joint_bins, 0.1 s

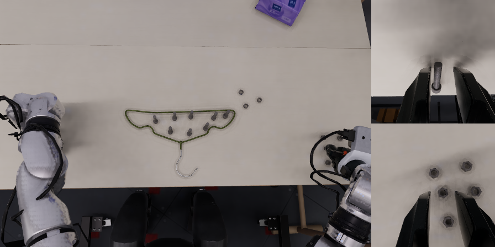R joints -26 -45 -18 15 3 70 39, 325 -364 44, 58 -3 -82, -7 -100 -1, 25. L joints -65 45 -91 77 -29 72 -83, 207 337 12, -36 -6 -93, 11 -99 2, 23. Camera 151 24 719, 26 -1 -97, 15 -99 5

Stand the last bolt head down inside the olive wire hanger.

128 128 128 128 128 128 128 77 128 125 126 133 129 127 125 61
